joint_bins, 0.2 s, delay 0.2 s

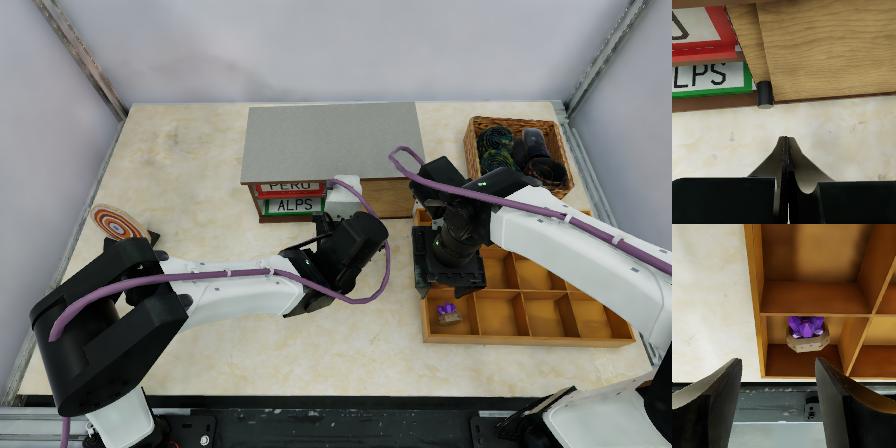R joints 30 90 66 -60 4 30, 225 -168 87, 9 0 -100, 0 -100 0, 53. L joints -53 110 59 12 -46 -28, 357 2 73, 90 -3 -43, -4 -100 -1, 0. Camera -5 -5 709, 50 2 -87, 0 -100 -2

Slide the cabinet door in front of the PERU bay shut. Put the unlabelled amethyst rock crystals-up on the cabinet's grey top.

126 129 128 126 127 126 156 128 129 130 127 127 127 0
